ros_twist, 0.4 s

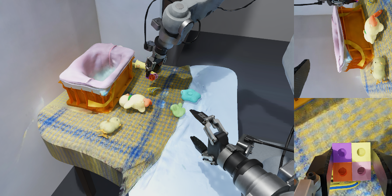R 503 -188 82, 30 -17 -94, -50 -86 0, 43. L 289 169 190, 69 -70 -16, -16 7 -99, 88. Camera 291 561 601, 22 -73 -65, -96 -29 0

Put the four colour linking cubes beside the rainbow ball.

right_twist: {linear: {x: -0.009, y: -0.029, z: -0.010}, angular: {x: 0.00, y: 0.00, z: 0.04}}
right_gripper: {position: 0.000}
left_twist: {linear: {x: 0.000, y: 0.000, z: 0.000}, angular: {x: 0.00, y: 0.00, z: 0.00}}
left_gripper: {position: 0.089}
